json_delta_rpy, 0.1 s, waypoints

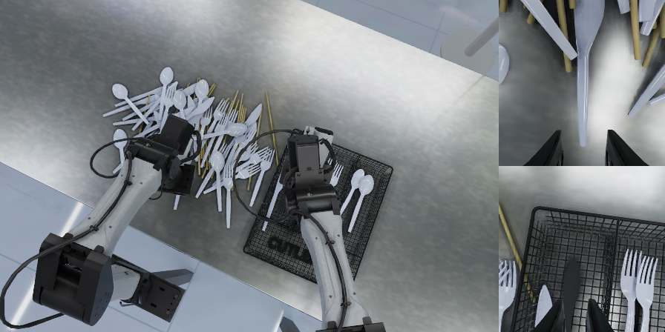R 417 -7 106, 51 9 -85, 19 -98 0, 17. L 253 250 59, -1 1 -100, 26 -96 -1, 30. Camera 166 18 1002, 21 10 -97, 43 -90 0

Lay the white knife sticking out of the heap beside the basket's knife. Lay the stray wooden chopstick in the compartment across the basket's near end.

{"right": {"position": {"x": 40.5, "y": 67.2, "z": -0.4}, "rotation": {"roll": -0.4, "pitch": 1.6, "yaw": 12.5}, "grip": 0.16}, "left": {"position": {"x": 0.6, "y": 0.1, "z": 0.0}, "rotation": {"roll": 0.0, "pitch": -0.1, "yaw": 0.0}, "grip": 0.31}}
